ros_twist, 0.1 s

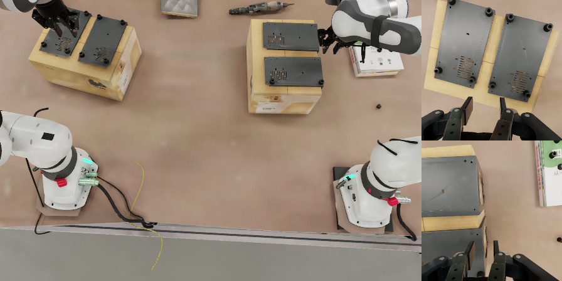R 404 -357 237, -1 0 -100, 0 -100 0, 32. L 378 509 294, 0 0 -100, 2 -100 0, 44. Camera -278 22 1205, 33 1 -94, 5 -100 1

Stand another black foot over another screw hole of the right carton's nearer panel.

right_twist: {linear: {x: 0.068, y: -0.124, z: -0.032}, angular: {x: 0.00, y: 0.00, z: 0.00}}
right_gripper: {position: 0.033}
left_twist: {linear: {x: 0.000, y: 0.000, z: 0.000}, angular: {x: 0.00, y: 0.00, z: 0.00}}
left_gripper: {position: 0.044}
